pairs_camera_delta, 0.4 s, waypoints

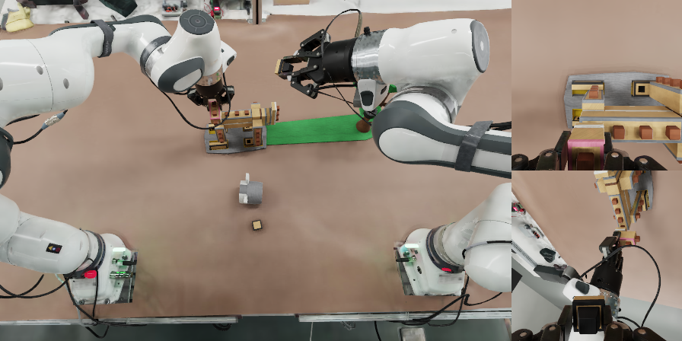R 69 -224 665, -69 -16 71, -23 97 0, 30. L -127 -199 947, 0 31 95, 99 -9 3, 31. Camera 1032, -1 -35 -94

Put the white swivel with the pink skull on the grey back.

R: position x=+0 y=+0 z=+0 grip=-30 | L: position x=+2 y=+0 z=+2 rotation rx=-0.2 ry=+0.0 rz=+0.0 grip=-31
